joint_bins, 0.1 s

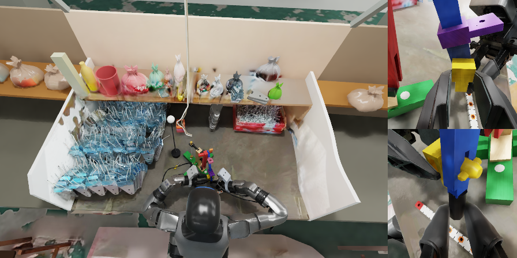R joints -47 -80 43 -33 90 35 12, 222 -44 83, 22 80 -55, 82 -46 -34, 15. L joints -28 41 -15 -32 -57 47 -24, 238 -14 119, 26 -93 -24, -92 -32 24, 22. Camera -134 31 1120, 56 4 -83, 7 -100 1

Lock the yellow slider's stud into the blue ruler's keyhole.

128 128 128 128 128 128 128 0 128 128 128 128 128 128 128 0
